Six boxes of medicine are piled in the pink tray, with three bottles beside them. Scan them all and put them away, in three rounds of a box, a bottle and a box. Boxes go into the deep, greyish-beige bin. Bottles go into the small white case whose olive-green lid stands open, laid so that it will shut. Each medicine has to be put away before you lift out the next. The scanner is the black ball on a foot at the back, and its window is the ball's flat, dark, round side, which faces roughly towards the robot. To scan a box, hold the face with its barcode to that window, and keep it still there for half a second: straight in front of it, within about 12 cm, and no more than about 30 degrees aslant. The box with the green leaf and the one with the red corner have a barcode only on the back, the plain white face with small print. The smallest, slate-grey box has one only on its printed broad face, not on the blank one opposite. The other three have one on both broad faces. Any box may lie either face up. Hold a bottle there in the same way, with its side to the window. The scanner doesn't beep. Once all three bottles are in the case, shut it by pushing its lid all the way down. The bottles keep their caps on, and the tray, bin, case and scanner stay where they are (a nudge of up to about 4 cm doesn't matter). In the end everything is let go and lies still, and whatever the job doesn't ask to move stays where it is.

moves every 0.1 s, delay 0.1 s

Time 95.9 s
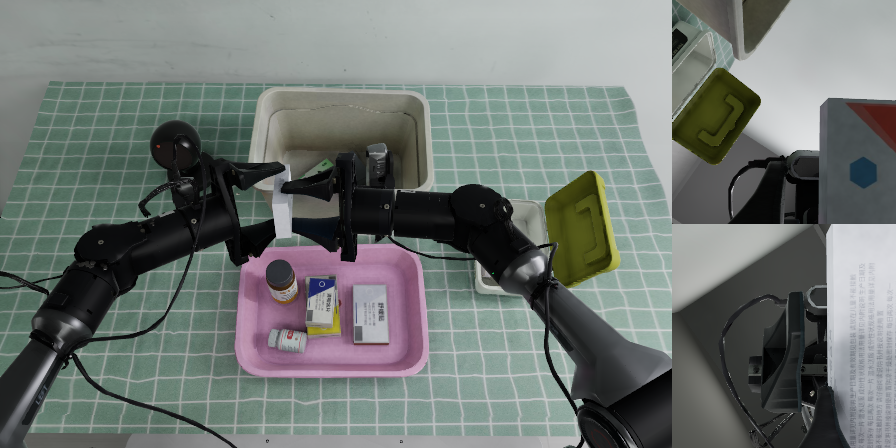C563 R484634328402514515505587451048 L482639337582524553493413550074

hold
hold
L500500500500500500464
L500500500500500500464
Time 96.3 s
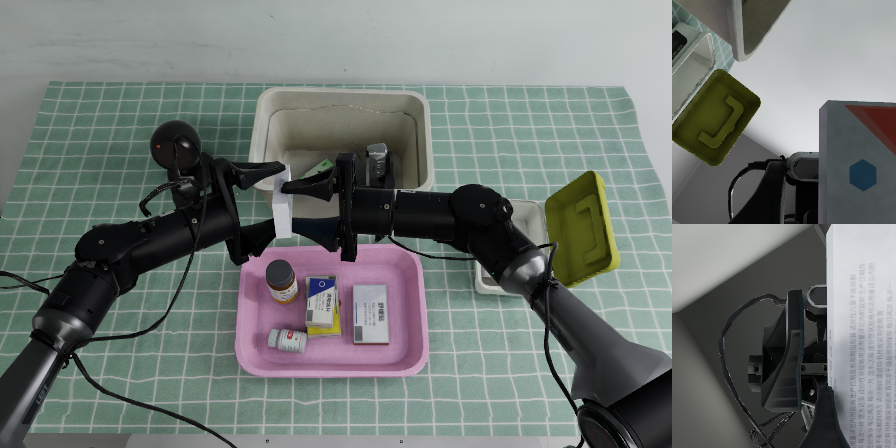C563 R484634328402514515505587451048 L482639337582524553493413549067

L500500500500500500478
hold
hold
hold
L500501499500501500506
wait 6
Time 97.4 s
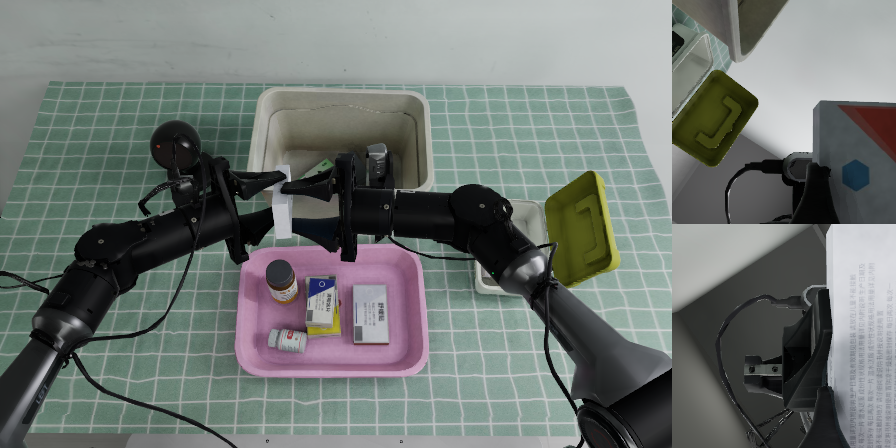C563 R484634328402514515505587451048 L482638337581523553493413549042

hold
hold
R500500500500500501523
R500500500500500501523
